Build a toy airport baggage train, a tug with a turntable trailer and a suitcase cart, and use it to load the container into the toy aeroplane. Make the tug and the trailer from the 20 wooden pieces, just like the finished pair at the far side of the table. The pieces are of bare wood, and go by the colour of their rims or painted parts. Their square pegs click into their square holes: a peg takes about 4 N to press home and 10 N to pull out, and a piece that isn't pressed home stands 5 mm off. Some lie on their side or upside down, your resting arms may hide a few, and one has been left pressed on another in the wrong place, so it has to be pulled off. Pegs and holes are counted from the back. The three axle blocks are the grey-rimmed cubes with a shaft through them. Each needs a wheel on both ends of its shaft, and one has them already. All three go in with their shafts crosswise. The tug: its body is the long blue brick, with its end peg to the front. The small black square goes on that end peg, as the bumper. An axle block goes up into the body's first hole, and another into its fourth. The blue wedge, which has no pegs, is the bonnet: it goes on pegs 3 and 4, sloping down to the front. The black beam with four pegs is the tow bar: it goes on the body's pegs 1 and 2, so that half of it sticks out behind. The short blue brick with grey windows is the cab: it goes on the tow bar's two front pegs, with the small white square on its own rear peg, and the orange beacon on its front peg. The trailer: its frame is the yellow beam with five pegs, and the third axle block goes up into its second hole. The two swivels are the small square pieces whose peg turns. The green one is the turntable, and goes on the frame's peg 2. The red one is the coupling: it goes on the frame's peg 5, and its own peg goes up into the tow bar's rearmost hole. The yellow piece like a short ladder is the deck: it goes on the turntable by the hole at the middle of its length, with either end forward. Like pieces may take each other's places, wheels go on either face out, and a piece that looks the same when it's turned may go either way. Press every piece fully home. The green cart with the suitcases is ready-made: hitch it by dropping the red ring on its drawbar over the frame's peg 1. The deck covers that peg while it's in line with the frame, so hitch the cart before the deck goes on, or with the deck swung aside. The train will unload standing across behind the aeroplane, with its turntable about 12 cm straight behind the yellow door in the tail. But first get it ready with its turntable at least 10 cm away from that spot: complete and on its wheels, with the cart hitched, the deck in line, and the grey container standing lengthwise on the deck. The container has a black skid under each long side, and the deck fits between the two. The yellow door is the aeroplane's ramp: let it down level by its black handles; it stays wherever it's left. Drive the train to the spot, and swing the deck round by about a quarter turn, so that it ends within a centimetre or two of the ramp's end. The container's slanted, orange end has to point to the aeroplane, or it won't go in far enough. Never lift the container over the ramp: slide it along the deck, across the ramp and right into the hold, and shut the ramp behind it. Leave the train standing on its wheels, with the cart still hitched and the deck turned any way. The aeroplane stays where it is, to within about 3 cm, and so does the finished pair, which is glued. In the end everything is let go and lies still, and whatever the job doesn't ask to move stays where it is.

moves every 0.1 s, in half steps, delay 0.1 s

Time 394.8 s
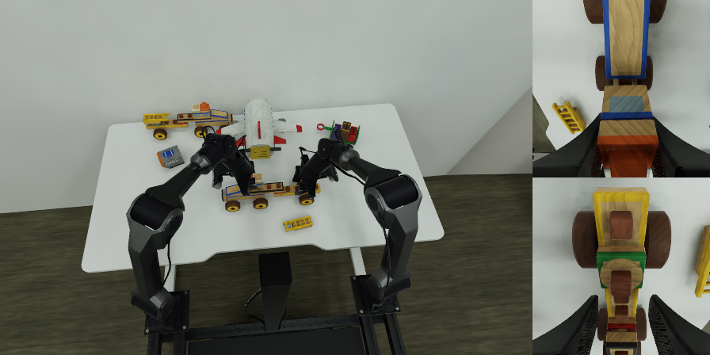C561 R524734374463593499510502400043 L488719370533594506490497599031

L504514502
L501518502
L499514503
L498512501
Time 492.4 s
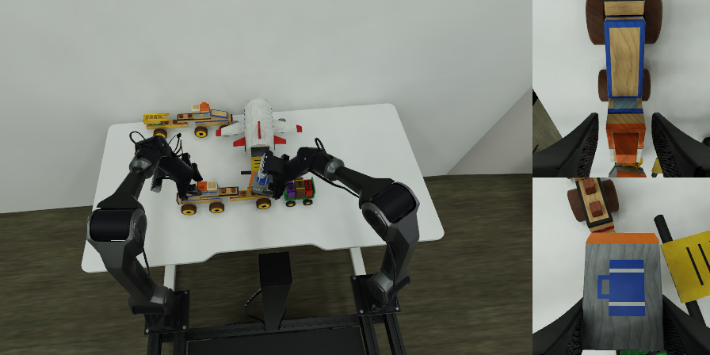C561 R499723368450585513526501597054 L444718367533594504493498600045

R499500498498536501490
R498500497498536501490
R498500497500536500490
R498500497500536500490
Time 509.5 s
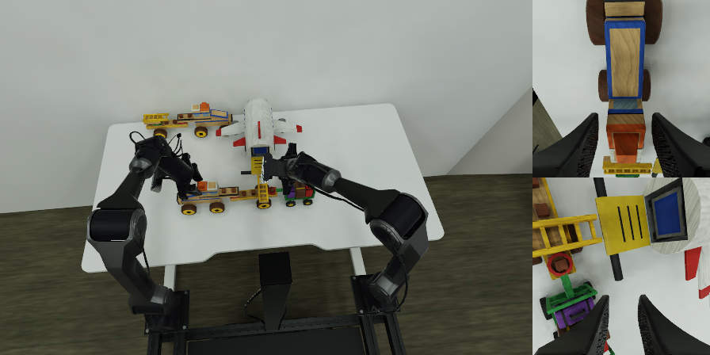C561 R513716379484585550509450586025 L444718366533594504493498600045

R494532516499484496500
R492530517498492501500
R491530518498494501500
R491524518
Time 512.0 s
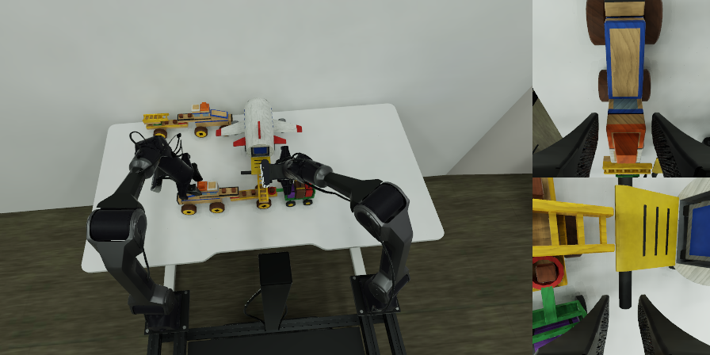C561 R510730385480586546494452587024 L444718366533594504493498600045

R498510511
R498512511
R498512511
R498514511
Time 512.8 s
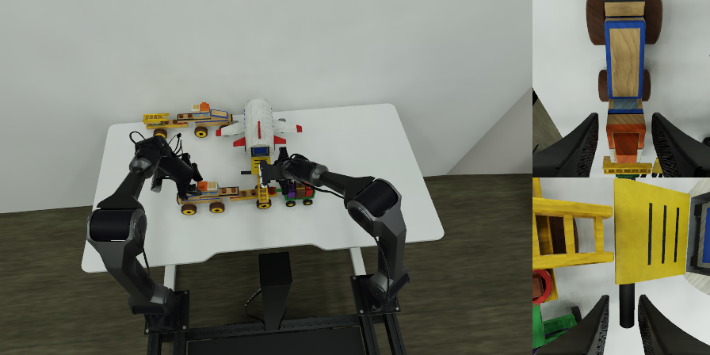C561 R509734387480586546494452587024 L444718366533594504493498600045

R502498503502500499495
R501498502502500499495
R501500502502500499495
R501500502501500497495
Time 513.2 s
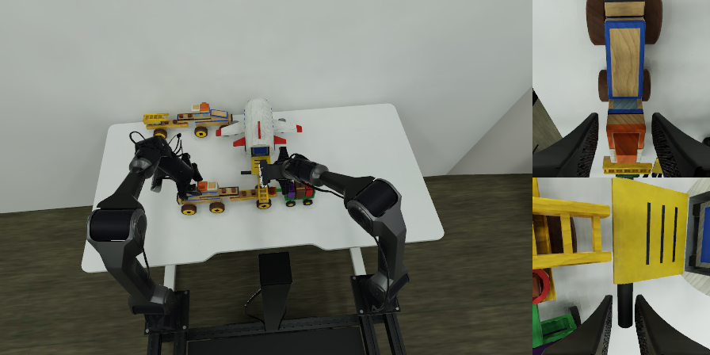C561 R509734387480586547494451587018 L444718366533594504493498600045

R500500500502500499495
R502500499500500500495
R501502497499500498495
R501500497499500498495
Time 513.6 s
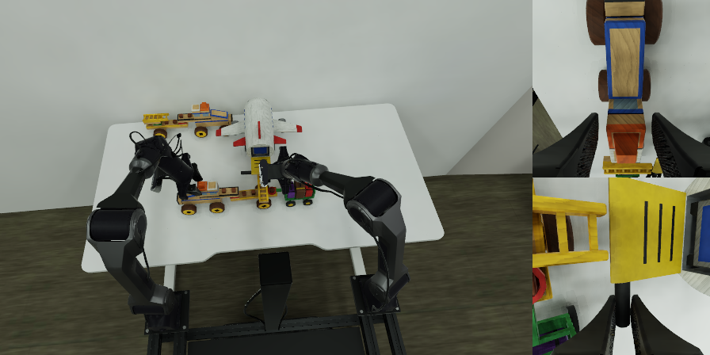C561 R509734388481586547494451587012 L444718366533594504493498600045

R501500497500500500495
R501500497500500500495
R501500497500500500509
hold
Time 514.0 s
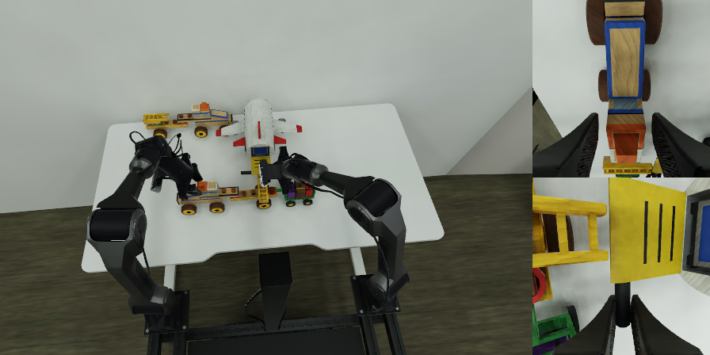C561 R509734388481586547494451587012 L444718366533594504493498600045

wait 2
R501494497497500499500
R501484497494500499500
R501478497494500499500
R502472499494500499500
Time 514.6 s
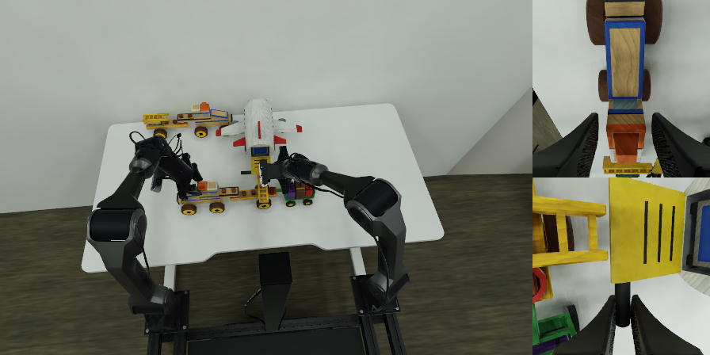C561 R509734388481586547494452587012 L444718366533594504493498600045

R501468502494500499500
R501464504493500500500
R500462507
R501462512496498501500
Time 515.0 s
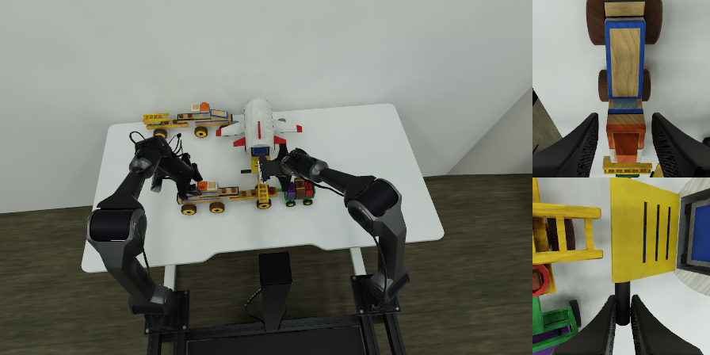C561 R510731387483589543494456590012 L444718366533594504493498600045

R500462514
R500460519497498502500
R498462523
R498462526498498504500
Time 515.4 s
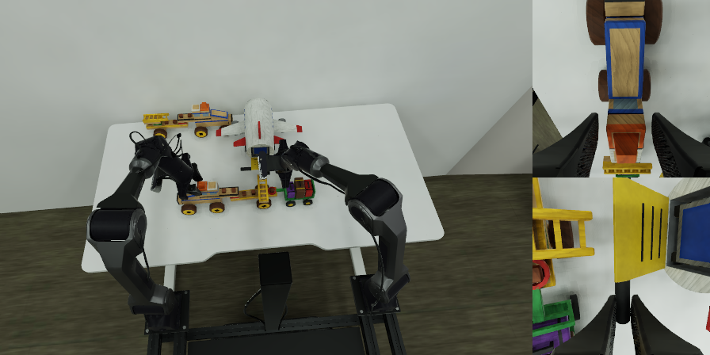C561 R510727388483591539494460591012 L444718366533594504493498600045

R497466528
R497468531499500503500
R496468534499500503500
R497468535
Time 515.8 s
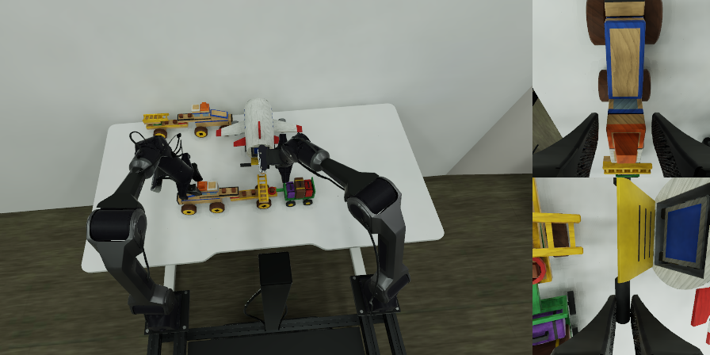C561 R510724390484592535494463593012 L444718366533594504493498600045

R498472537501498504500
R498476537498498504500
R500480536
R500484536498500504500
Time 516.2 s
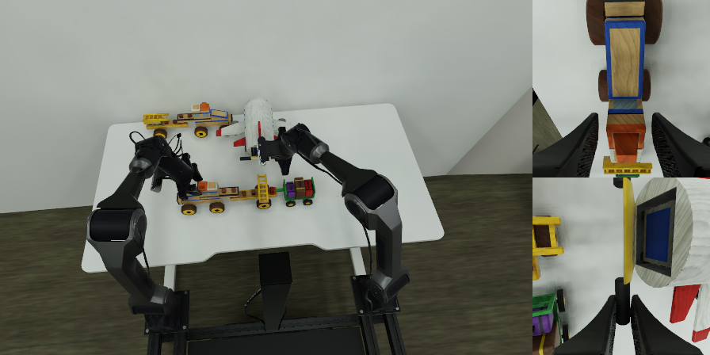C561 R509720394483593534494465593012 L444718366533594504493498600045

R499486534498500504500
R500488533497500502500
R500492526
R500494519
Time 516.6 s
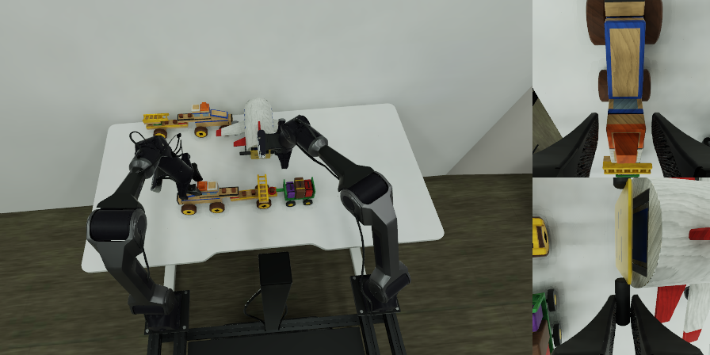C561 R509719398483594531494467594012 L444718366533594504493498600045

R502496513502500503514
R502496513502498503508
R501496512
R498496508
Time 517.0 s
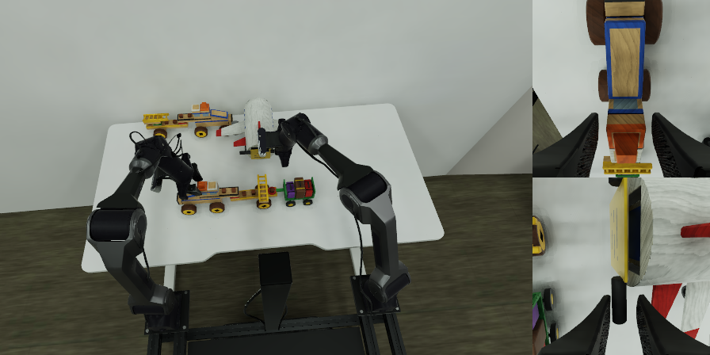C561 R509718399483593531494467594022 L444718366533594504493498600045

R496498505
R498498504
hold
R499498506
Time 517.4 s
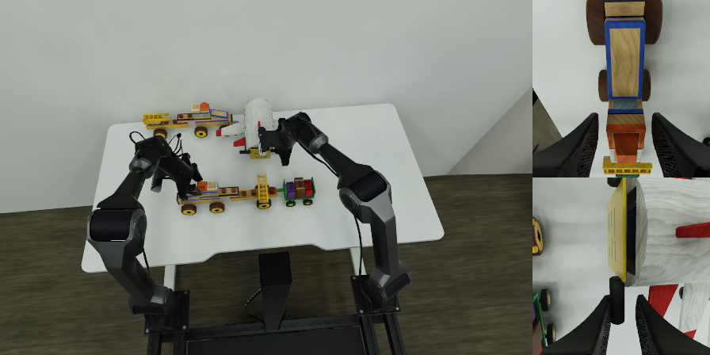C561 R509718400482593531493467594021 L444718366533594504493498600045

R500498507
R499500510
R501500509
R502500506
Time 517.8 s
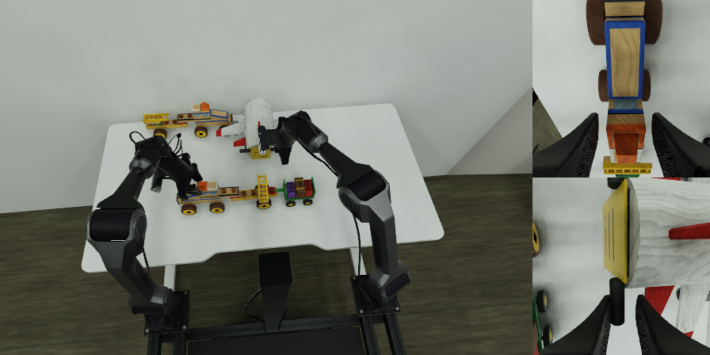C561 R509718401482593531493467594021 L444718366533594504493498600045

R502498506
R500498500
R500498493
R504474485
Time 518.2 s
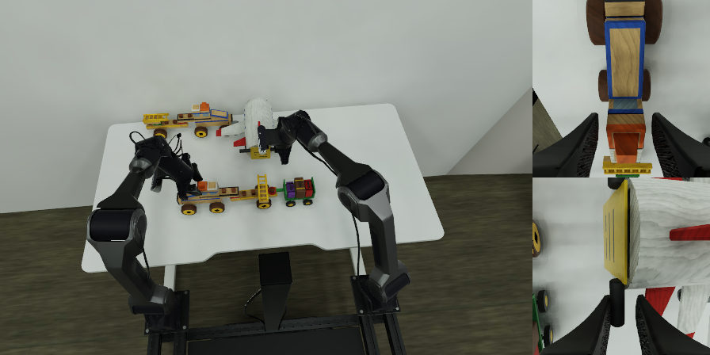C561 R509718401482593530493468594021 L444718366533594504493498600045

R511450476
R511456476
R508472483
R504490488
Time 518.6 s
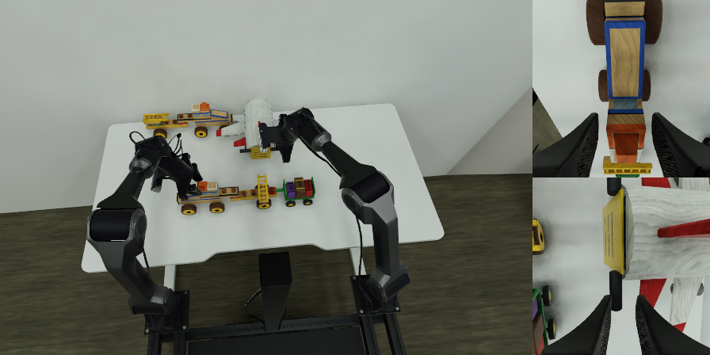C561 R510712399481593532494466594021 L444718366533594504493498600045

R504500488
R504502488
R502502489
R502500489
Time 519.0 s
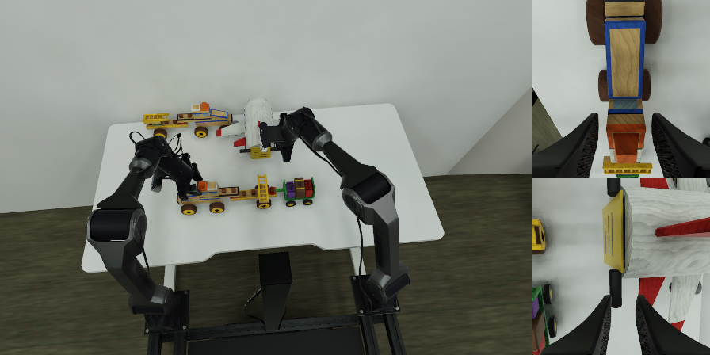C561 R510712399481593532494466594021 L444718366533594504493498600045

R502500492
R501500494
hold
hold
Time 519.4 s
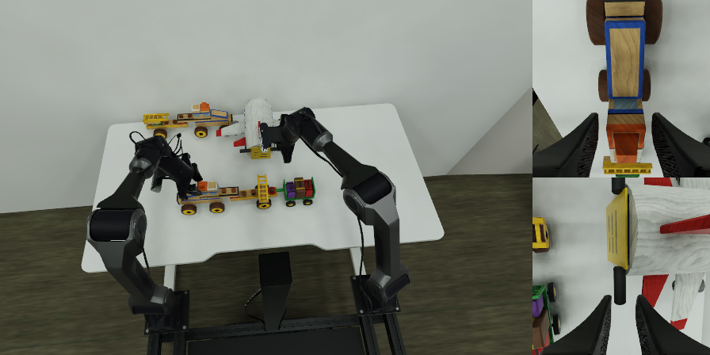C561 R510712398481593531494467594021 L444718366533594504493498600045

hold
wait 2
R526486502501510504500 L487484502507494503500
R549472501498518508500 L472466504511490505500
R569466500499526513500 L457446504515484509500
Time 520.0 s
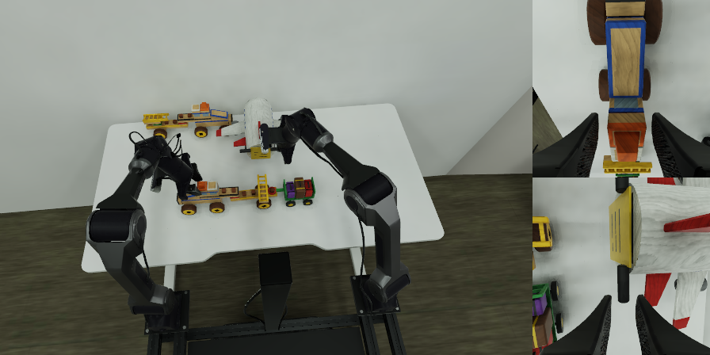C561 R512711397482593531495468595021 L443717366533594506492497600045

R584468500498532516500 L446434505520480513500
R575476498498530516500 L447436504520482513500
R569480495498530516500 L447434499522486515500
R565482493498528516500 L446432495524488515500
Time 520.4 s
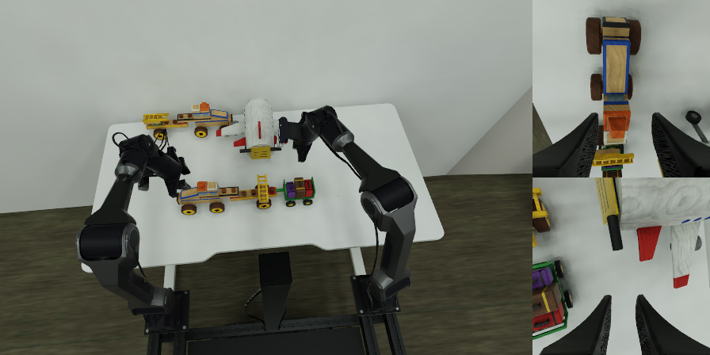C561 R525706395482593533512469594021 L436707366527594518484486598045

R567482492498530516500 L443428494525490517500
R545488496499522513500 L459450496518492512500
R549490491500524514500 L464456493518502517500
R559490485498528516500 L463450491522508522500
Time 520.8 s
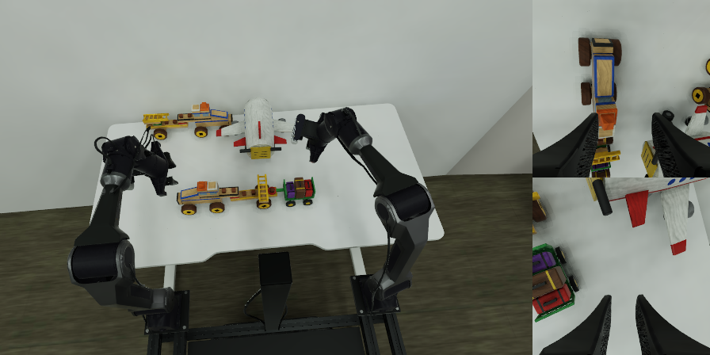C561 R534704393482592534527472592021 L429697365519593531481473594045

R559490487500528514500 L467452490520510520500
R563490482498530516500 L471462493517518522500
R568494476499534517500 L478470493515526523500
R556496480500530514500 L483478497513524520500
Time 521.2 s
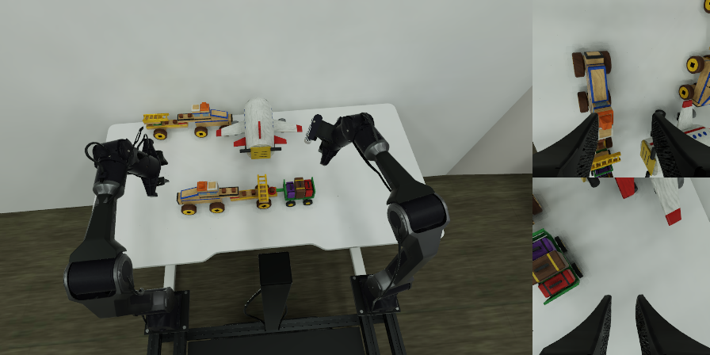C561 R546702388481592535544476586021 L425690363512591539493461592045

R557496477501532516500 L488484496512528521500
R559498470500534519500 L490488499511532524500
R549498477501528516500 L491492501510526519500
R549502472501532516500 L493492504510528519500
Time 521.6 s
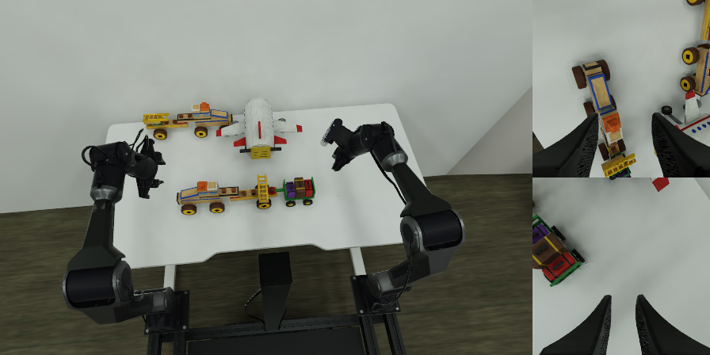C561 R554702382481591537558480579021 L424688361510590541509458590045

R554506466501536516500 L498494504509534521500
R544506473502530513500 L498496504508528519500
R545508470502532513500 L498498504508532519500
R550510462501536516500 L498498504509536521500
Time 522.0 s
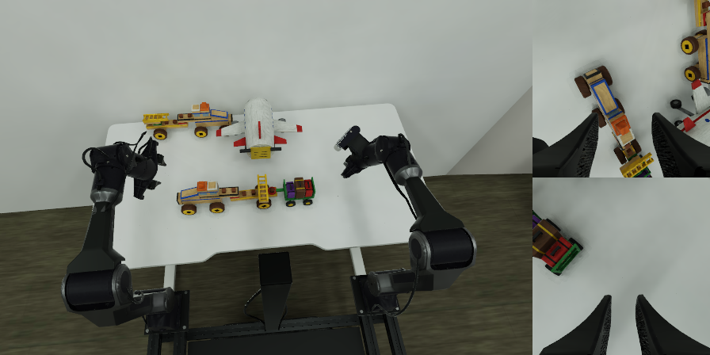C561 R562703376482590540571485568021 L423688361509590542527457586045

R538508475502528513500 L499498506508528516500
R540512469503530515500 L498500504508530519500
R541518461504536517500 L497502502507536522500
R533514471503530512500 L498500504507528517500
